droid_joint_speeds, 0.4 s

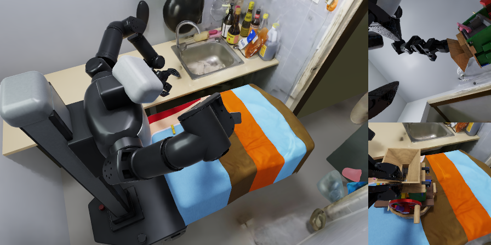R joints -152 -24 151 -138 154 -12 -7, 395 -26 240, 34 42 -84, -29 -81 -52, 5. L joints 67 118 14 -99 152 79 -84, 302 184 338, 32 -87 38, 75 47 45, 92. Camera 32 -555 1146, 23 53 -82, 92 -40 0

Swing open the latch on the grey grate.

[0.00, 0.00, -0.01, 0.00, -0.01, 0.00, 0.00, 0.80, 0.00, 0.00, 0.00, 0.00, 0.00, 0.00, 0.00, 0.00]
